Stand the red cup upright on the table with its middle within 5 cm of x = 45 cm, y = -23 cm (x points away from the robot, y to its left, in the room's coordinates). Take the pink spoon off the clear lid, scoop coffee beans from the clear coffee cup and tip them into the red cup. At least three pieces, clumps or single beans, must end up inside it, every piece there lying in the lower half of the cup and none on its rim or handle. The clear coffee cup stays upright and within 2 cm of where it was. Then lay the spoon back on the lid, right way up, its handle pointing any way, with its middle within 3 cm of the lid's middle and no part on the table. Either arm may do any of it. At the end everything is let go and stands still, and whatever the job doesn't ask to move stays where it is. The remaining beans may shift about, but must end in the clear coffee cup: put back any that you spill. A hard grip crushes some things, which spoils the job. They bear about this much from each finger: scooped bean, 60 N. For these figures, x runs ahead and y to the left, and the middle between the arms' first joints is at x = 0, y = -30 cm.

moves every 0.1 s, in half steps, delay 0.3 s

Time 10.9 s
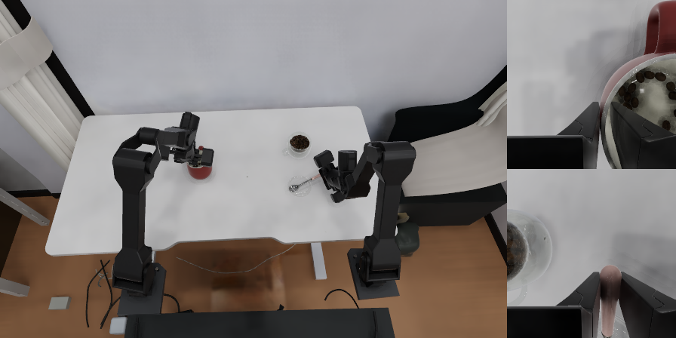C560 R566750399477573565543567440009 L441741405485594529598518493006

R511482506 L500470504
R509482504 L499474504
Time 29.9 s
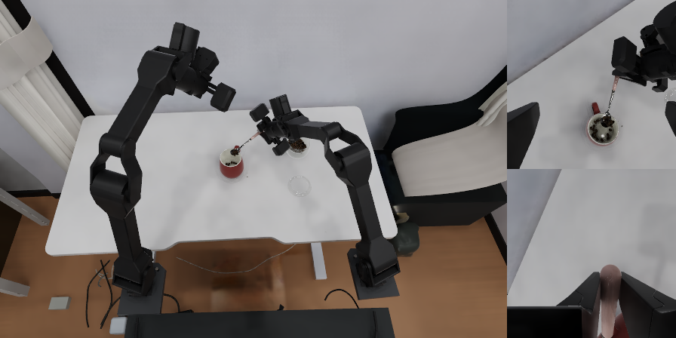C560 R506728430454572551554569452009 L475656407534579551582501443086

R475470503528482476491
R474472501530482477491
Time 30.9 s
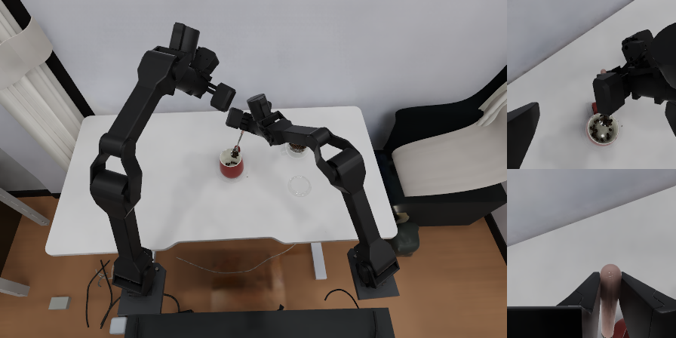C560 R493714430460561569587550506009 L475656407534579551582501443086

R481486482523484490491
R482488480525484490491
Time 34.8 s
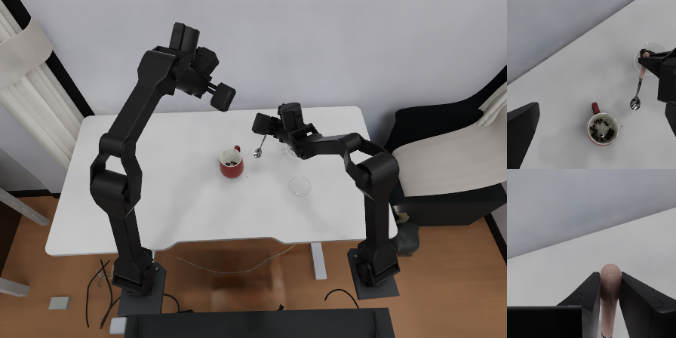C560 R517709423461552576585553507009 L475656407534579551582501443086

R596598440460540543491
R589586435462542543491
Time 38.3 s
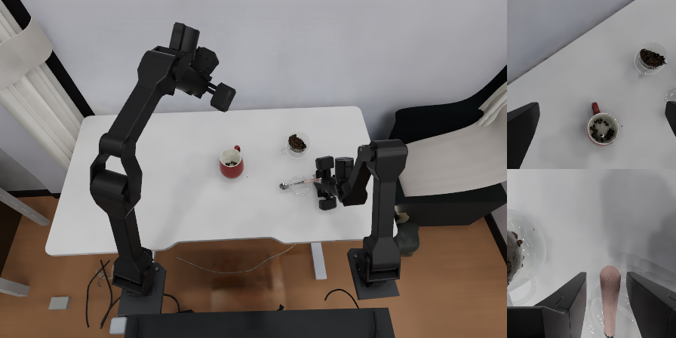C560 R559753394467570563510569428026 L475656407534579551582501443086

R512468479500500500518
R516454470500500500518
R519430462500500500533
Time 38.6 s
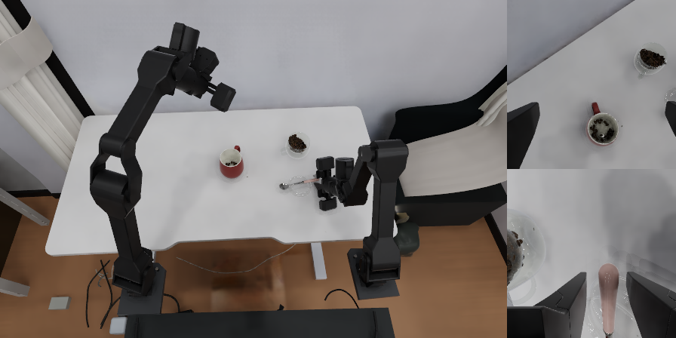C560 R559753393467570563510569428026 L475656407534579551582501443086

R523416457500500500521
R519410460500500500515
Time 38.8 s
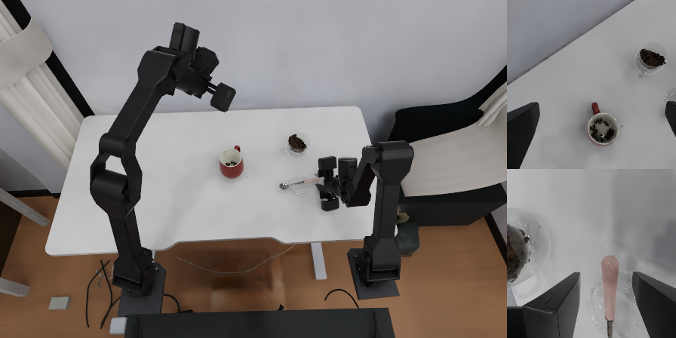C560 R560749391467570563510569428041 L475656407534579551582501443086

R518414464
R513436477
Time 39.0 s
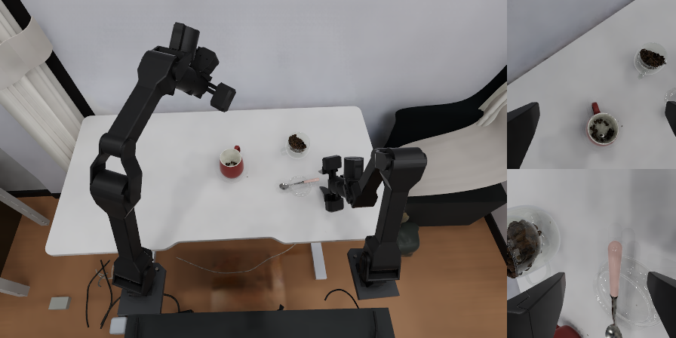C560 R562741387466570563509569429063 L475656407534579551582501443086

R508460484
R502480494
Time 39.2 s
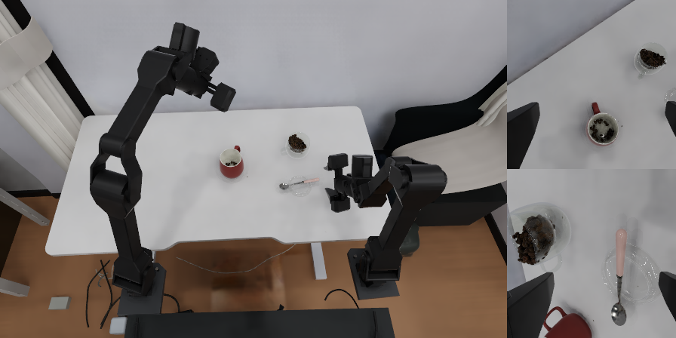C560 R564732383467570563509569428070 L475656407534579551582501443086

R499494497
hold
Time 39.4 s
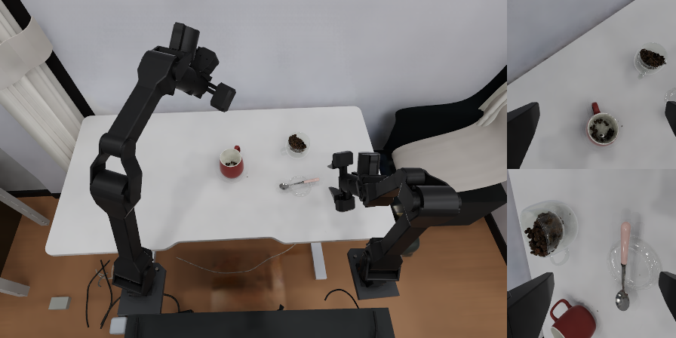C560 R566726381467570563509569428070 L475656407534579551582501443086

hold
hold
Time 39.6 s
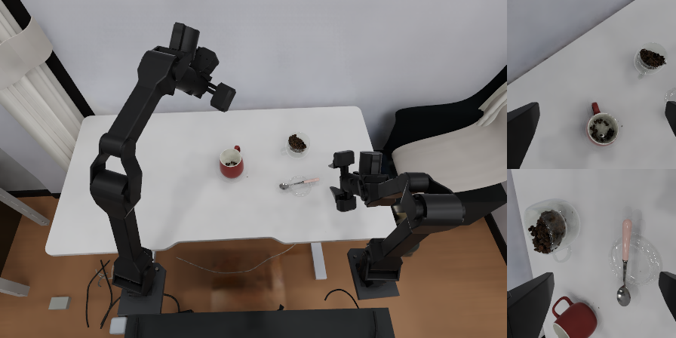C560 R566725380467570563509569428070 L475656407534579551582501443086

hold
hold
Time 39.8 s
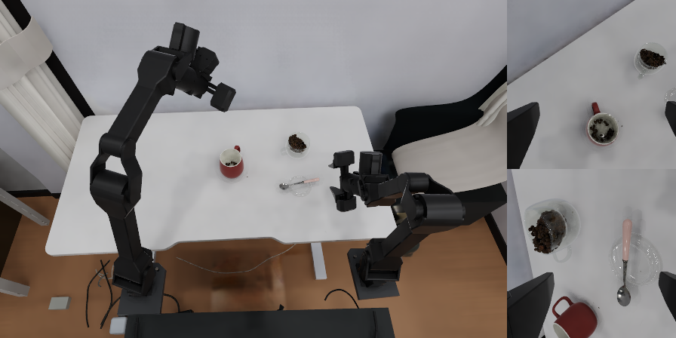C560 R566725380467570563509569428070 L475656407534579551582501443086

hold
hold
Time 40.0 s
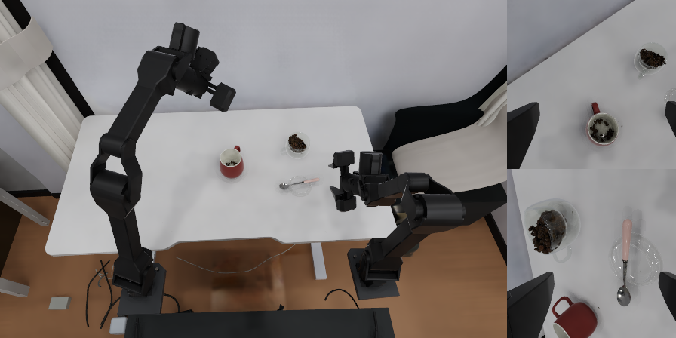C560 R566725380466570563509569428070 L475656407534579551582501443086

hold
hold
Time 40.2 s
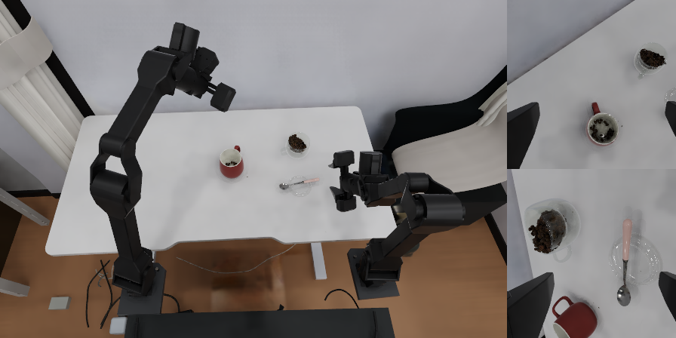C560 R566725380466570563509569428070 L475656407534579551582501443086

hold
hold
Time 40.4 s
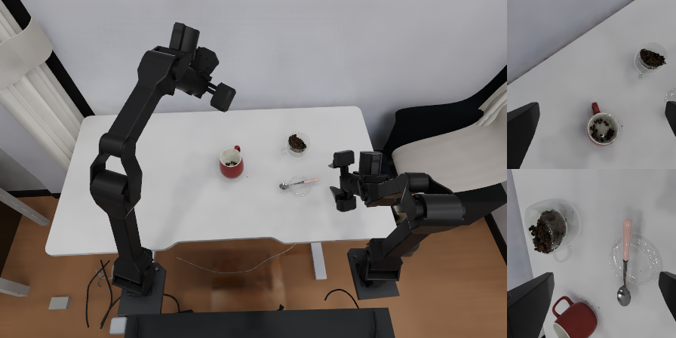C560 R566725380466570563509569428070 L475656407534579551582501443086

hold
hold
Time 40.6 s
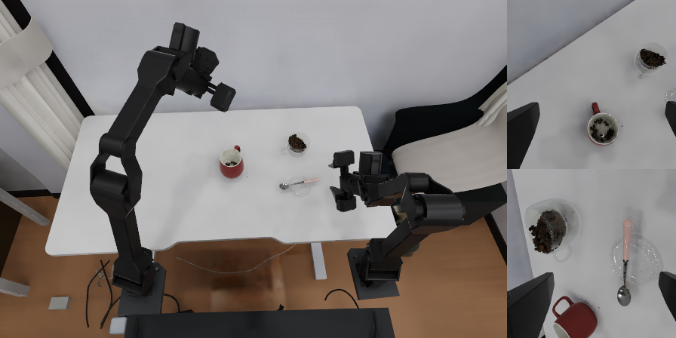C560 R566725380466570563509569428070 L475656407534579551582501443086

hold
hold
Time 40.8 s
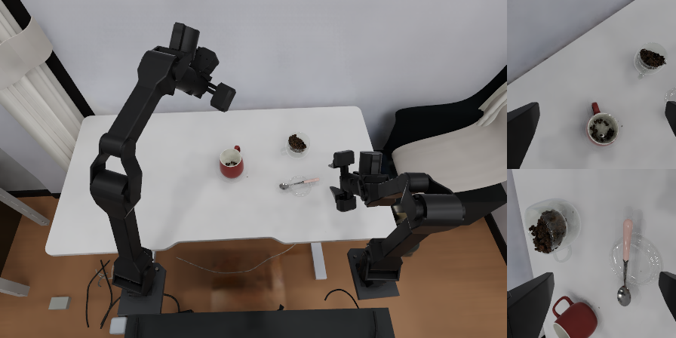C560 R566725380466570563509569428070 L475656407534579551582501443086

done
